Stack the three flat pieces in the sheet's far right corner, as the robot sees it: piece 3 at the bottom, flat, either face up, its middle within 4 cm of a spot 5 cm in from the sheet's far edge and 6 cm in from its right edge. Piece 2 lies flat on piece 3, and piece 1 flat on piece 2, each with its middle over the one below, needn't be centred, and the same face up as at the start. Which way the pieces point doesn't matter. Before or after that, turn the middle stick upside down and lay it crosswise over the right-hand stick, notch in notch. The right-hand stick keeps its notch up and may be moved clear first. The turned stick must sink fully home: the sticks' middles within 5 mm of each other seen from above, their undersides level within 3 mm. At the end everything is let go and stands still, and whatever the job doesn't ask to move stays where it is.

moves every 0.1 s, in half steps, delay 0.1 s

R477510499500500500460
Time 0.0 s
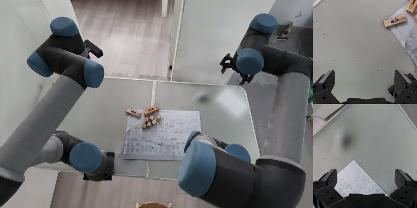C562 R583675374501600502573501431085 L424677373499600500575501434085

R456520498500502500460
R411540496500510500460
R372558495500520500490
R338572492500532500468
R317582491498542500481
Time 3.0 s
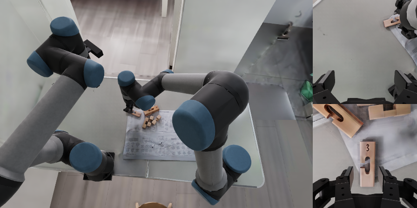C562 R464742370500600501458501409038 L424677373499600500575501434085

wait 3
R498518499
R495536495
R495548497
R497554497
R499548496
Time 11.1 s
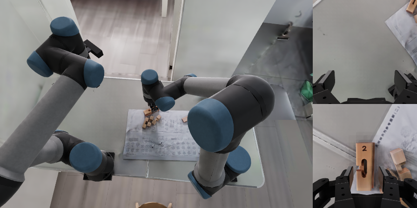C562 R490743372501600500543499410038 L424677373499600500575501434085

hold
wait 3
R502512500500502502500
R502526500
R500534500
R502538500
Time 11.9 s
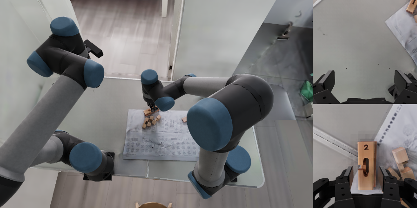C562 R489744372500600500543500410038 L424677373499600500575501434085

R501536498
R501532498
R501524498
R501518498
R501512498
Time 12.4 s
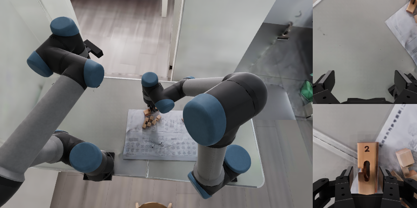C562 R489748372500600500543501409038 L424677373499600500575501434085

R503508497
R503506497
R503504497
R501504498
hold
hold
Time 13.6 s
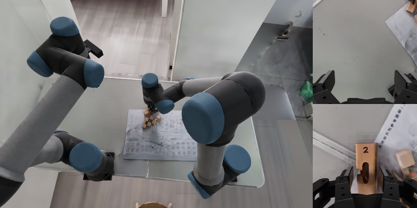C562 R490749372500600500542500409038 L424677373499600500575501434085

R500456500
R522414497500498500474
R542380494500498500474
R597394484500498500474
R646420473
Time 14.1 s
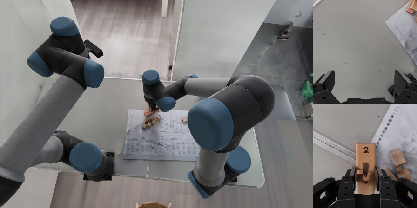C562 R492742371500600499543499410026 L424677373499600500575501434085

R686458463
R711488455
R703524455
R687550457
R646560466
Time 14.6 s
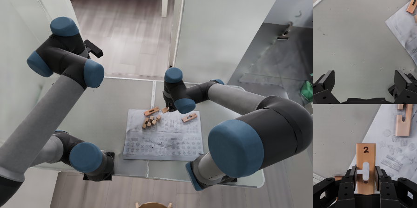C562 R518736367500600499543499410026 L424677373499600500575501434085

R609562475
R570546484
R541530491
R521516495
R512508497
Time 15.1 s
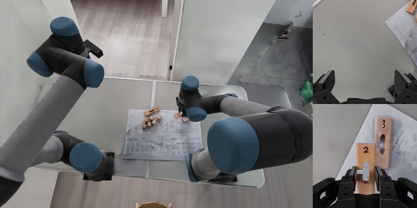C562 R534743363500600499543499410026 L424677373499600500575501434085

R506504499
hold
hold
hold
hold
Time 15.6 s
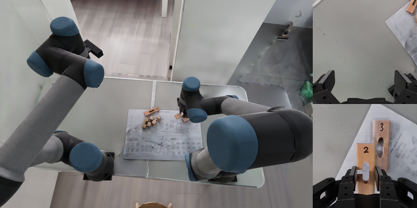C562 R535744363500600500543500410026 L424677373499600500575501434085

hold
R518502496
R539508491
R555512487
R564514485
R557516489
R547518491
R532518495
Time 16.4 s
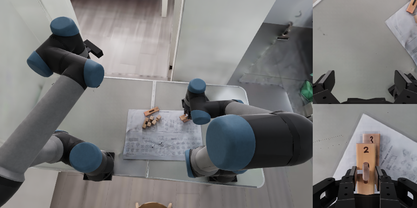C562 R542746361500600499543499410026 L424677373499600500575501434085

R519518496
R512514497
R506512499
R504508499
R502504500
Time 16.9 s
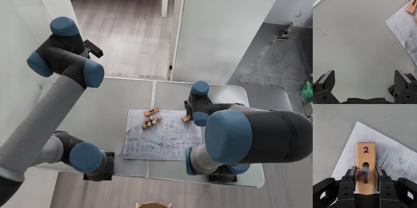C562 R546749360500600500543500410026 L424677373499600500575501434085

hold
hold
hold
R500500500502500500514
R500500500502500500514
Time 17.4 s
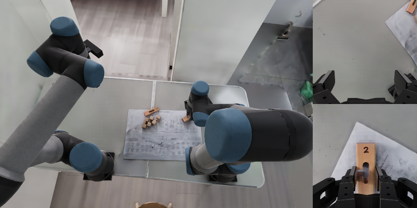C562 R546749360500600500543500410026 L424677373499600500575501434085

R496474501502500500512
R492448502500500500512
R443434511500500500506
R392428521
R341444533
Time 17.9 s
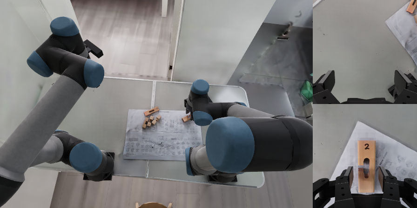C562 R544745361500600500543500410038 L424677373499600500575501434085

R306462539
R284478542
R274490542
R281502538
R293510536
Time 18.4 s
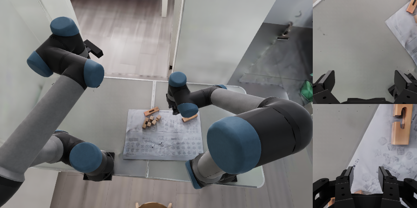C562 R517739367500600500543500410038 L424677373499600500575501434085

R330518527
R365522521
R411518512
R444514507
R468508503
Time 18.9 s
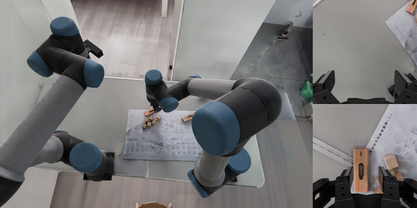C562 R493742371501600500543500410038 L424677373499600500575501434085

R484504502
R490500502
R494498501
R496498501
hold
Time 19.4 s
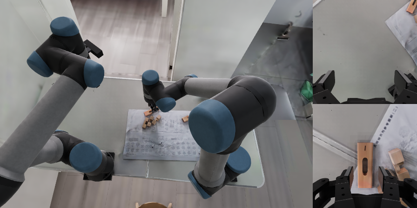C562 R491743371501600500543500410038 L424677373499600500575501434085

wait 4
R500518500
R498538500
R498548500
R500554498
R500548498
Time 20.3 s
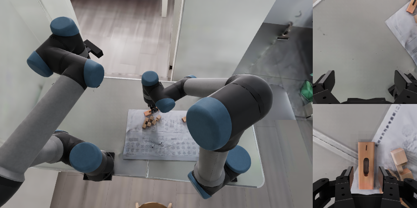C562 R490745371500600500543500410038 L424677373499600500575501434085

R501540498
R501528498
R501520498
R501512498
R501508498
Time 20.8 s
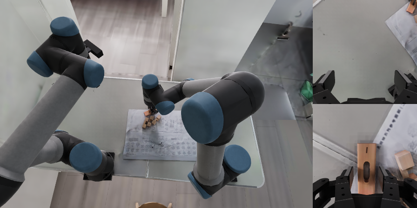C562 R490751371500600500543500410038 L424677373499600500575501434085

R501504498
hold
hold
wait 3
R500500500500500502462
R498500500500500502462
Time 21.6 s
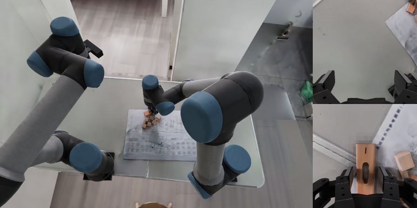C562 R490751371500600500543500410038 L424677373499600500575501434085

R499486502500500502462
R500474502
R500454502500502500474
R500436502500502500474
R528412498502500500474 L517514494500500500490
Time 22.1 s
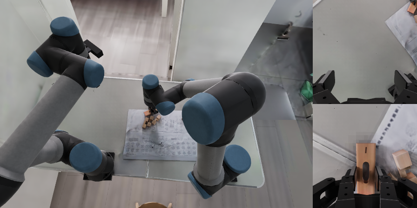C562 R490749370500600500543500410026 L424677373499600500575501434085

R556394493 L537528490500502500490
R607414484 L573558479500516500490
R648438476 L606584469500530500490
R682468468 L633604461500548500500
R699490462 L650618455500564500500
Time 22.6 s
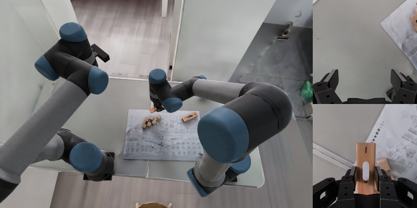C562 R501738369500600500543500410026 L431683371499600500571501430075

R690510462 L659626451500578498500
R679524465 L663630448500588498500
R641530472 L664632448500596498500
R610532479 L664632446500600498500
R573524485 L664634446500602500500
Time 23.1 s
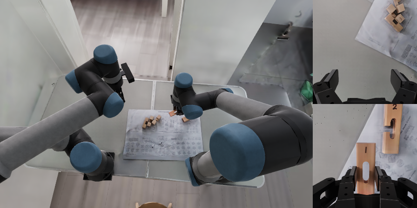C562 R528739364500600500543500410026 L455701365499600500538500407075

R543514492 L662638446500600500500
R524508497 L650648449498594500500
R512502499 L641660453498590500500
R507500503 L614660461498574500500
R505498503 L591658467500560500500
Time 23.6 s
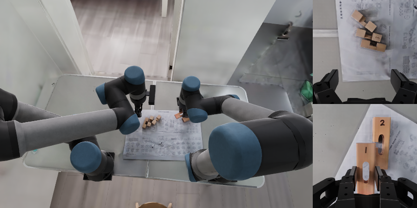C562 R534742362500600500543500410026 L479722358500600500488500401075

R503498503 L564634475500540500500
R502498501 L543610482500524500500
L526574488500514500500
L515546493500506500500
L507526494
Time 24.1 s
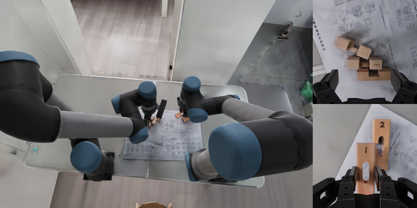C562 R535742362500600501543501410026 L489741355500600500468500405075

L501514496
L500508498
L500504498
hold
hold
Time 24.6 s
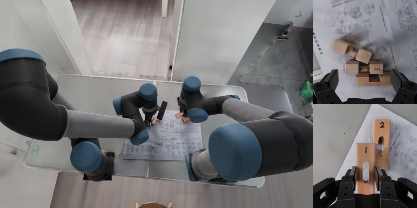C562 R535742362500600501543501410026 L489743354500600500467500405075

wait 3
R519506496 L500516500
R539510491 L502532501
R557514489500500498490 L502540501
R567516487 L502544501
R559518488 L502538500
R551520490 L500532500
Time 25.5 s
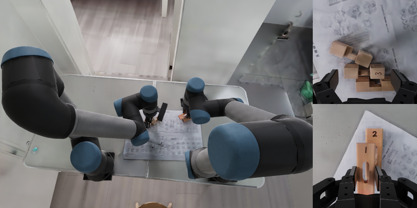C562 R541743361500600500543500410026 L490748354500600500467500405075

R534520494 L500522500
R522520497 L500516500
R512516499 L500508500
R506512501 L500504500
R504508501
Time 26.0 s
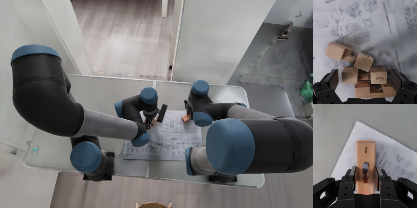C562 R545746360501600501543500410026 L490751354500600500467500405075

R502504501
R502502501
hold
hold
R502502501500500498514 L500500500500502500460
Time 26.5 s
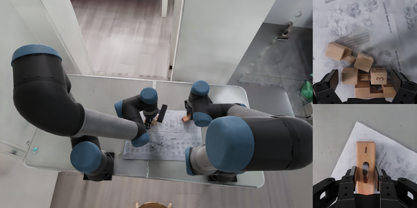C562 R546747360501600501543500410026 L490751354500600500467500405075

R502500500500500498514 L500500500500502500460
R502476500500500500514 L500486500500502500460
R500452500500500500514 L500474500
R497412507508488517500 L500452500500500500460
R497380515513476532494 L502432501500500500460
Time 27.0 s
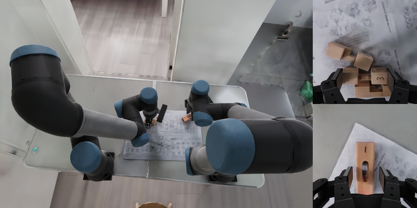C562 R546745360501600500543500410040 L489750354500600500467500406061

R496370526520460551494 L510396510499494480460
R496368536527450562494 L520366516499488459490
R496378544531444571490 L534354533500480436490
R496386552534442574500 L546354547502474418490
R497396556534440578500 L555366559501470407490
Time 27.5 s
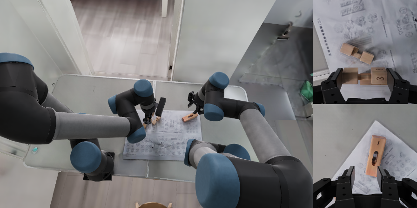C562 R546728363475597506558520421034 L492735356514599500471504404061

R497402560534440578500 L558378567502468401490
R499406560537440580500 L561388570501468399490
R501408559535440580500 L559394570501468399490
R501410559535442580500 L557398571503468397490
R503410559535442580500 L555402569503466397490
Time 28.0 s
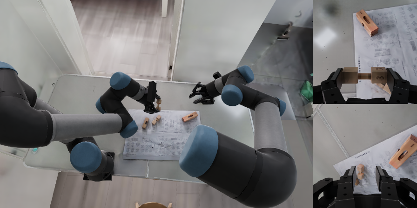C562 R545714371437577505564556447030 L502718365560580506492514401061

R504410561535442580500 L553402570501466397490
R504410561533442581500 L553402570501466397490
R506408562533442581500 L556396573500466395490
R507406564533440581500 L559392577502466393490
R499398568533440579500 L561388578501468397490
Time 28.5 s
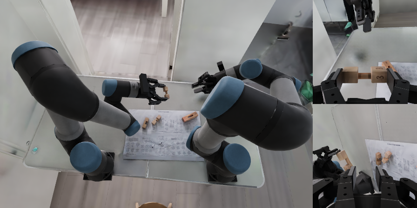C562 R546701379411545491546586478030 L511703376589541520516513402061

R492390572533440579500 L562388580502472403490
R457404553525452566500 L553404568500478420490
R425422532520462551500 L544420558500484438490
R416450509512476534500 L529446538499490459490
R415470495506486519500 L520466524500494475490
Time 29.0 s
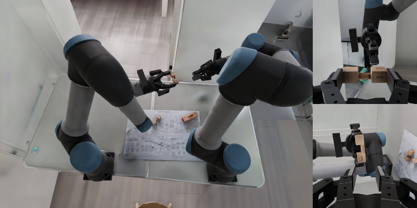C562 R542688388406514469514599500030 L519688386594499533533502406061

R437484492504494509500 L511482514499496488490
R457492493 L506490509501498494490
R476496495 L503496505
R487496497 L503498503
R491496498
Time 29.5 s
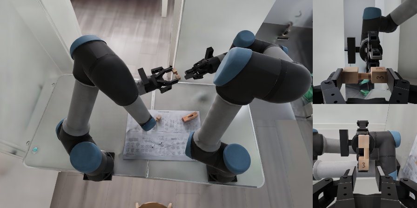C562 R534685387407509465508600503030 L521685389593492535535500406061

R494496499
R498496499
hold
hold
hold
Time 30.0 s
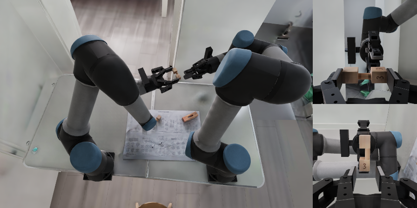C562 R533685387407509465508600503030 L521685389593491535535500406061

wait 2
R489500496500498498500
R475500491501498494500
R466502487501498494500
R460502485
R464502486
R469504489
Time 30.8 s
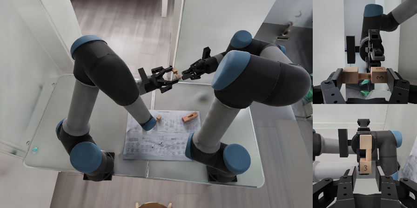C562 R530685385407511465510599504030 L521685389593491535535500406061

R478502493
R485502495
R489502498500500500470
R494502499500500500470
R496502499500500500470
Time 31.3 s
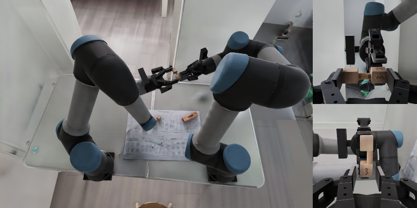C562 R527685384407511465511599504030 L521685389593491535535500406061

hold
R496500501500500500483
R498500500500500500482
R498500500500500500482
hold
L500500500500500500524
L500500500500500500524
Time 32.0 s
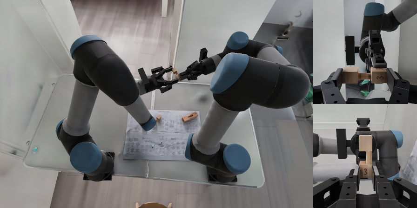C562 R526685384407511465511599504018 L521685389593491535535500406061

L484500493500500500524
L469502489500500500524
R520500508 L429504475499500502521
R544498514 L391506466497498505506
R524532488510494481490 L351502460483492524500
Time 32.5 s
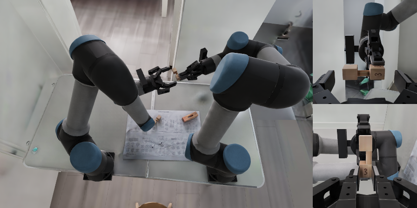C562 R527685384407511465511599504018 L518686387593492535535499406085

R497566460521486464490 L324498458473488541500
R465588436530478444490 L320492466462484556500
R460574443528480451490 L354494474466486549500
R449576440532476441490 L366494478463486552500
R461554458525482457490 L397498483471488542500
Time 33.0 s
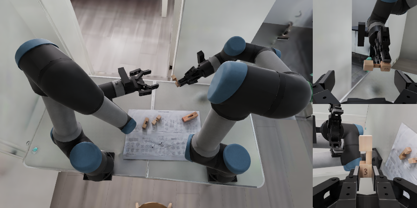C562 R526693379414531460528595515018 L495685383591515539540495409085

R456558453529480448490 L398496487468486546500
R468542466524484460490 L415496489474488539500
R461550458530480450490 L407496489470486546500
R470538470522484462490 L422496489474488539500
R462546461528480451490 L409492490468486548500
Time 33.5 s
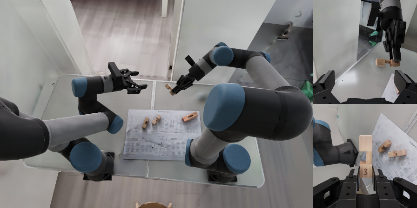C562 R519701372429556458547583531018 L481684380582542540548491413085

R473536471522484462490 L426492490474490539500
R465544463530480450490 L407488489466486549500
R457554455535476439490 L390486486460484558500
R449564446541472429490 L373482484454482568500
R441574440545468420490 L356480482450480575500
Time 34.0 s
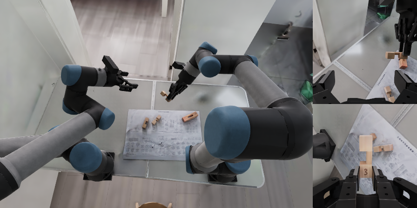C562 R514708366450577461561563547018 L469684379566566536556489418085

R436580437549466417490 L345476478447478580500
R435598439550466415490 L334474475445478582500
R437614441551466417490 L326470475444478585500
R450622454542474433490 L326470475448480578500
R464626467531480450490 L328470476453482570500
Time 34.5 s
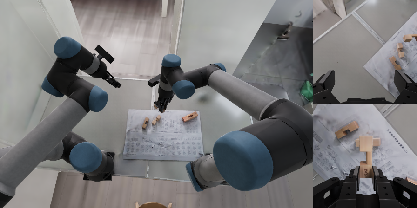C562 R505721357494597477569520569018 L446681377529594518568493427085

R477610481519488469490 L354472480463486554500
R489596488510494483490 L381476484473488541500
R495574495506496490490 L420482490484492526500
R500558498 L450488495491496514500
R502540500 L473492498496498507500
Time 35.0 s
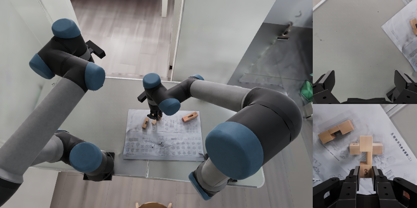C562 R501736354512599488566501575018 L426678373501600501574500433085

R502526500 L486496501
R502516500 L492498502
R502510500 L495498503
R502506500 L497498503
R502504500
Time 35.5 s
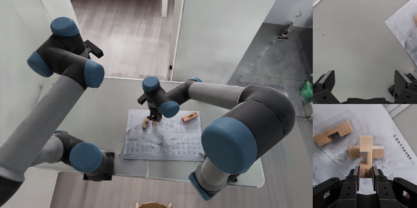C562 R501740354513599489566500575018 L424678373499600500574501433085

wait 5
R498500500
R498502500
R496504501
R496506501500502502490
R496508501
R498510500
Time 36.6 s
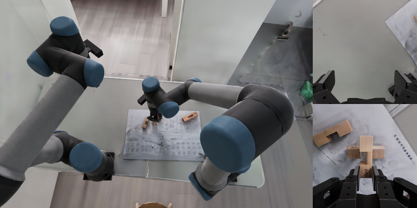C562 R501741353513598488566500575018 L424677373499600500574501433085

R500510500
R501510498
R501508498
R503508497
R503508497
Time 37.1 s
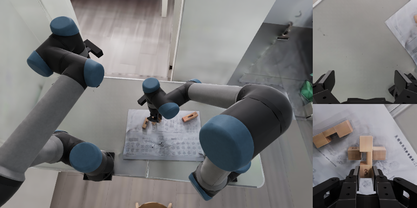C562 R501742353513599489566500575018 L424677374499600500574501433085

R503508497
R503510497501500504490
R504512499506500507490
R502514500509500510490
R502514500511500514490
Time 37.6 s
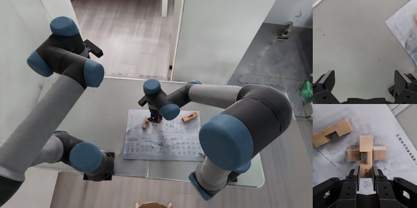C562 R501744353512599489566500575018 L424677373499600500574501433085

R500514500512500516490
R502514500514500515490
R502514500512500516490
R502514500512500516490
R502514500511500512490
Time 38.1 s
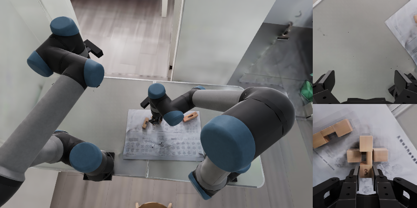C562 R502746352505600495566500575018 L424677373499600500574501433085

R502514500509500510490
R500512502506500507490
R500510502503500505490
R500506502
R500504502
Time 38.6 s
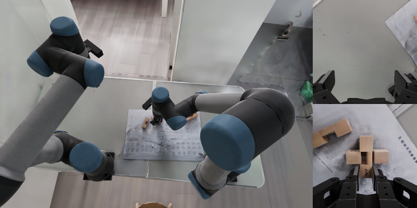C562 R502748352500600499566500575018 L424677373499600500574501433085

hold
hold
hold
hold
R500500500500500500514
